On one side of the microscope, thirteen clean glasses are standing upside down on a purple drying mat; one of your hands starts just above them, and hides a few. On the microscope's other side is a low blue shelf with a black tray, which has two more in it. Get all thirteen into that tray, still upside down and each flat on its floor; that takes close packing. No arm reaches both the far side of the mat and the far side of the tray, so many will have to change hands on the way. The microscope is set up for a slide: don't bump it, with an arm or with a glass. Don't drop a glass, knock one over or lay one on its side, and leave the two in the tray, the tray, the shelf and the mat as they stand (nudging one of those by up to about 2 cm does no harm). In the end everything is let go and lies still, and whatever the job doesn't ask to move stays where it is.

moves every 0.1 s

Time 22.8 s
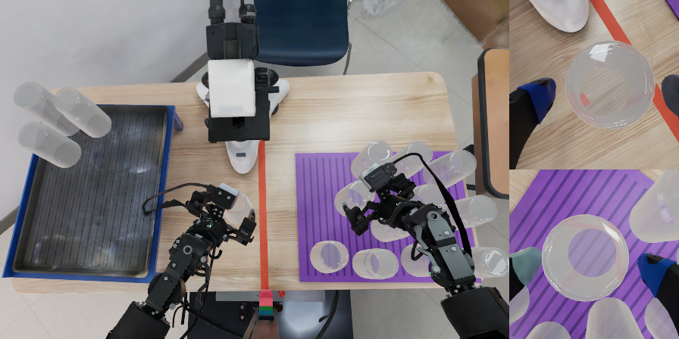C572 R553692293468583545582501557086e580630219 L481692290533572562588501452086e436649212

hold
hold
R500500500500500500464 L500500500500500500463
R500499500500500500464 L500500500500500500463
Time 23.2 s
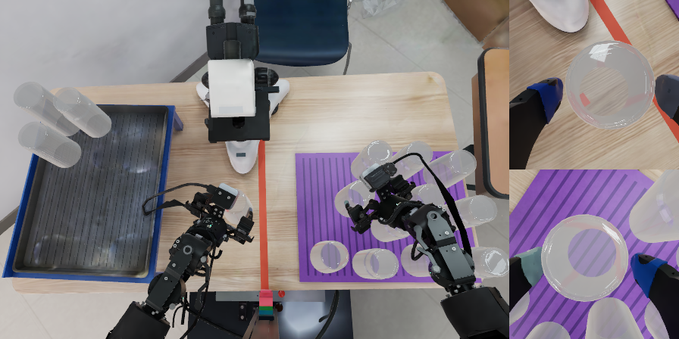C572 R553692293468583545582501557070e580630219 L481692290533572562588501452070e436649212

R500499500500500500477 L500500500500500500476
R500500500500500500484 L500500500500500500485
R498495500500499500484 L498492501500500500484
R495490500500497500484 L496484501500499500484
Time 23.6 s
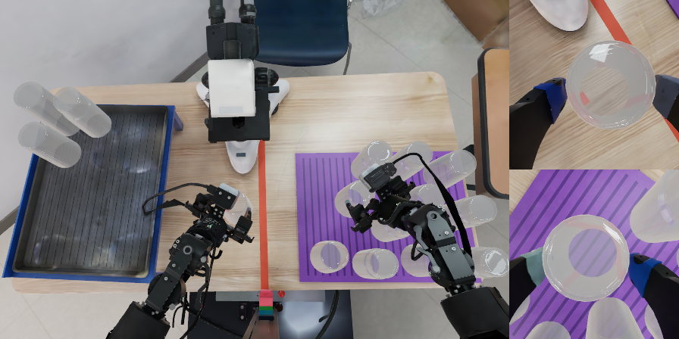C572 R552692293468584544581501558067e580630219 L481692289533573560588500452066e436649212

R482483501501493500490 L484465508501497500490
R470477503501490500490 L473449517503495499490
R453479506502489501490 L463436529505491500490
R443486506503488501490 L460433532505489500490
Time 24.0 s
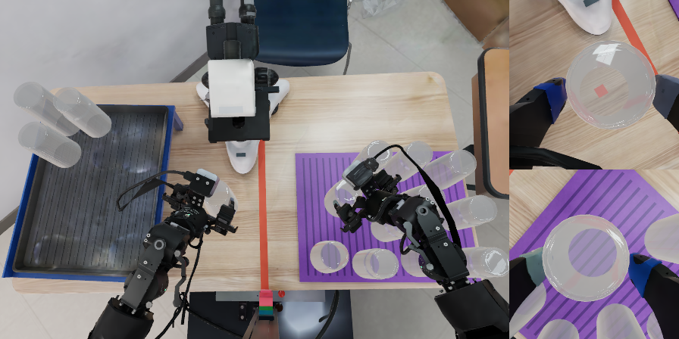C572 R541686293465585539574499568067e578631222 L470676294528575560591499459066e431647216

R433493503502488503490 L459434535505488500490
R433495501501488502490 L456436538505487500490
R434496501501489502490 L451449543505484500490
R435495502502491502490 L444461548505480500490
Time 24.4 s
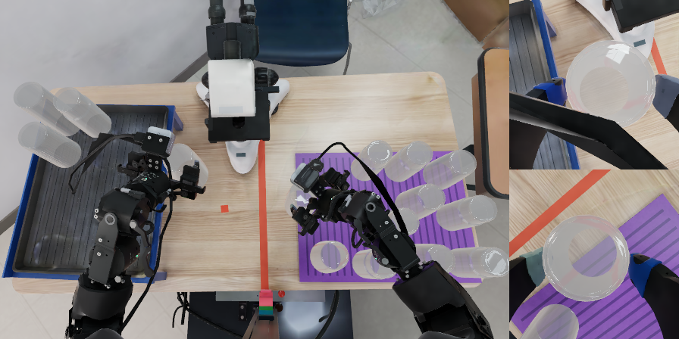C572 R515686292458585532562501579067e568639230 L453656308516573566597500476066e428643229

R434495500501492502490 L439480548502475500490
R434495499501492502490 L437488549502473500490
R438496500501493502490 L439497548502471500490
R442497499501494501490 L443501548502470500490
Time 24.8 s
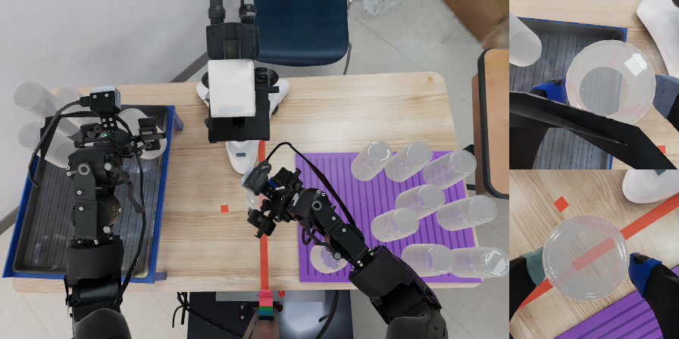C572 R491686291454584528553501585067e555645237 L428654326489573568599501515066e429638242

R453500499501496501490 L455505538502475500490
R460501499501497501490 L465506529502480500490
R474501500 L477504518501487499490
R482499501 L485499512501492500490
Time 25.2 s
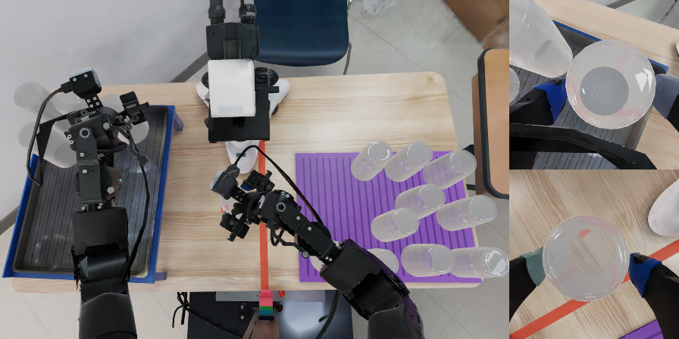C572 R479688289453584526550501587067e545646240 L416658335474573563593501537066e433634251

R491498502 L492495507502496500490
R496497503 L496494504
R497496503 L498493503
R497496503 L499493504
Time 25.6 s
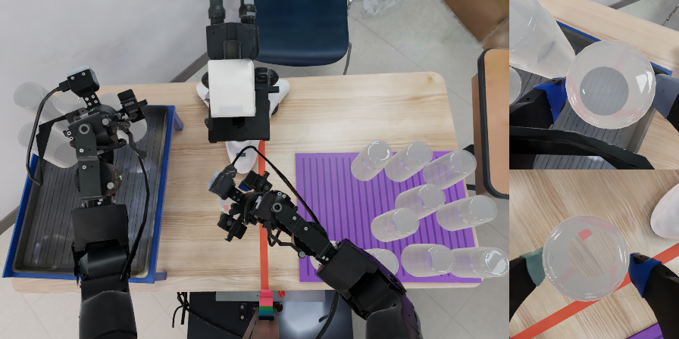C572 R478688289454585526550501587067e544646240 L415658337472574562592501540066e434633252

R497496503 L499493504
R497495503 L499495503
R497496502 L499497501
R498497501 L499498500
